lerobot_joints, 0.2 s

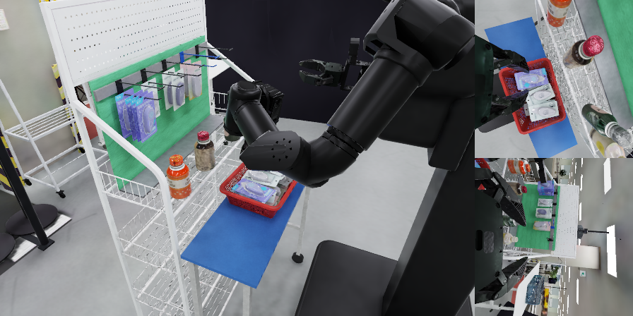R joints 57 -1 -7 -141 -3 -10 11, 340 -233 278, 99 15 7, 14 -99 9, 89. L joints -28 32 -43 -104 126 66 85, 366 78 62, 19 -15 -97, -37 -93 8, 49. Camera 50 872 618, 36 -76 -54, -91 -42 0
{"right_j1.pos": 57.3, "right_j2.pos": -1.1, "right_j3.pos": -7.1, "right_j4.pos": -141.4, "right_j5.pos": -3.1, "right_j6.pos": -10.3, "right_j7.pos": 11.1, "right_grip.pos": 100, "left_j1.pos": -27.5, "left_j2.pos": 31.6, "left_j3.pos": -43.4, "left_j4.pos": -104.3, "left_j5.pos": 125.6, "left_j6.pos": 66.3, "left_j7.pos": 85.0, "left_grip.pos": 55}

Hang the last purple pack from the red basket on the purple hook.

{"right_j1.pos": 57.3, "right_j2.pos": -1.1, "right_j3.pos": -7.1, "right_j4.pos": -141.4, "right_j5.pos": -3.1, "right_j6.pos": -10.3, "right_j7.pos": 11.1, "right_grip.pos": 100, "left_j1.pos": -30.6, "left_j2.pos": 31.8, "left_j3.pos": -48.8, "left_j4.pos": -103.3, "left_j5.pos": 127.2, "left_j6.pos": 62.5, "left_j7.pos": 86.7, "left_grip.pos": 56}
